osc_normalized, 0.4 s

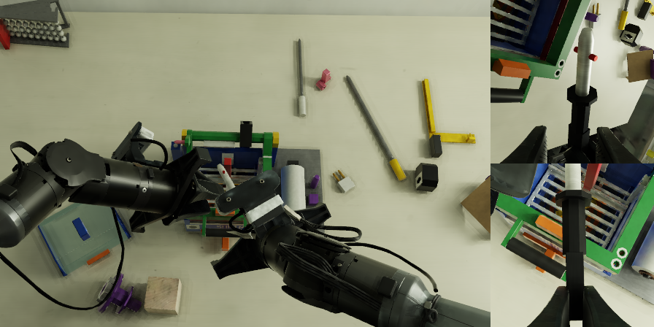R 215 -40 167, 45 21 -87, 49 -87 4, 10. L 252 30 189, 13 -74 -65, 35 -58 73, 31. Camera 3 2 849, 42 -3 -91, 0 -100 4

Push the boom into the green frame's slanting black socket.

[0.000, 0.000, 0.000, 0.000, 0.000, 0.000, 1.00, 0.001, -0.009, -0.007, 0.000, 0.000, 0.000, 0.38]
